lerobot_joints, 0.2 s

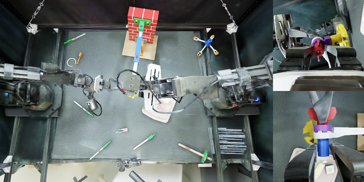R joints 8 -3 5 -20 62 19, -6 -27 269, 22 48 -85, 97 -12 19, 17. L joints 7 -11 50 26 -40 87, 2 22 264, -16 -98 -7, 28 2 -96, 17. Camera -165 -10 877, 23 -1 -97, -1 -100 1
{"right_j1.pos": 8.3, "right_j2.pos": -3.4, "right_j3.pos": 4.6, "right_j4.pos": -19.6, "right_j5.pos": 61.7, "right_j6.pos": 18.8, "right_grip.pos": 28, "left_j1.pos": 7.2, "left_j2.pos": -10.5, "left_j3.pos": 50.0, "left_j4.pos": 25.6, "left_j5.pos": -39.8, "left_j6.pos": 87.0, "left_grip.pos": 27}

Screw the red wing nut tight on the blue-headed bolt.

{"right_j1.pos": 8.3, "right_j2.pos": -3.3, "right_j3.pos": 4.4, "right_j4.pos": -19.5, "right_j5.pos": 62.0, "right_j6.pos": 18.8, "right_grip.pos": 0, "left_j1.pos": 7.5, "left_j2.pos": -9.7, "left_j3.pos": 49.8, "left_j4.pos": 26.0, "left_j5.pos": -40.4, "left_j6.pos": 100.5, "left_grip.pos": 0}
